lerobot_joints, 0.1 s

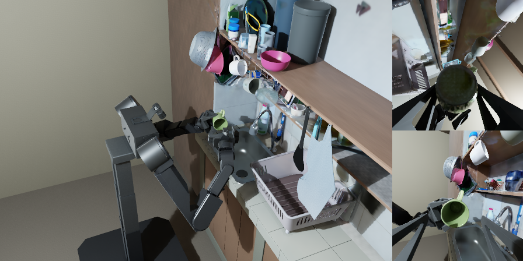R joints -25 25 8 -113 -73 35 36, 498 -94 474, 31 90 30, 94 -33 1, 99. L joints 30 -22 -40 119 119 7 5, 525 -3 459, 57 -68 46, -44 23 87, 69. Torso joints 82. Base. Camera -233 -1462 1518, 33 76 -56, 92 -40 0
{"right_j1.pos": -25.4, "right_j2.pos": 25.0, "right_j3.pos": 7.8, "right_j4.pos": -112.8, "right_j5.pos": -72.7, "right_j6.pos": 35.0, "right_j7.pos": 36.1, "right_grip.pos": 99, "left_j1.pos": 30.3, "left_j2.pos": -22.4, "left_j3.pos": -40.1, "left_j4.pos": 119.3, "left_j5.pos": 119.1, "left_j6.pos": 6.6, "left_j7.pos": 4.6, "left_grip.pos": 69, "t1.pos": 81.5, "forward.pos": 0.0, "left.pos": 0.0, "turn_left.pos": 0.0}

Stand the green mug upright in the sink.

{"right_j1.pos": -25.5, "right_j2.pos": 25.0, "right_j3.pos": 7.9, "right_j4.pos": -112.7, "right_j5.pos": -72.8, "right_j6.pos": 35.0, "right_j7.pos": 36.2, "right_grip.pos": 99, "left_j1.pos": 30.3, "left_j2.pos": -22.4, "left_j3.pos": -39.7, "left_j4.pos": 119.1, "left_j5.pos": 119.1, "left_j6.pos": 6.5, "left_j7.pos": 4.6, "left_grip.pos": 55, "t1.pos": 81.5, "forward.pos": 0.0, "left.pos": 0.0, "turn_left.pos": 0.0}
